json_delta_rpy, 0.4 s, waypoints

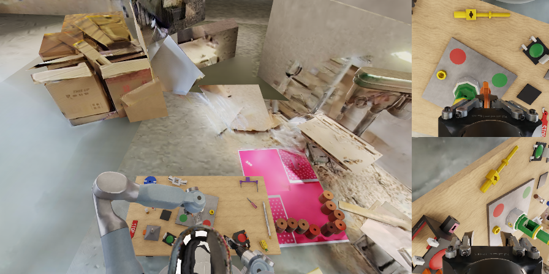R 293 -152 461, 65 37 -66, 24 72 65, 49. L 410 44 541, 24 7 -97, -27 96 0, 9. Camera -59 1 1676, 68 -3 -74, -1 -100 2

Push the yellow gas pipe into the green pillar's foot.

{"right": {"position": {"x": 4.0, "y": 23.8, "z": -12.3}, "rotation": {"roll": 7.4, "pitch": 22.6, "yaw": -4.8}, "grip": 0.46}, "left": {"position": {"x": 0.3, "y": 0.3, "z": 0.2}, "grip": 0.00}}
